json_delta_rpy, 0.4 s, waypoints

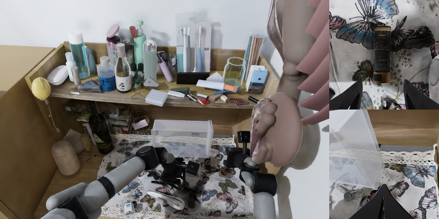R 586 -211 131, 84 29 -46, 23 -96 -18, 0. L 476 -30 40, -15 -44 -88, -95 30 1, 47. Camera 29 19 803, 76 4 -65, 7 -100 2

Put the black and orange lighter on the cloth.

{"right": {"position": {"x": 0.1, "y": -0.1, "z": 0.3}}, "left": {"position": {"x": -2.1, "y": -8.5, "z": -22.0}, "rotation": {"roll": -0.9, "pitch": -0.4, "yaw": -0.1}}}
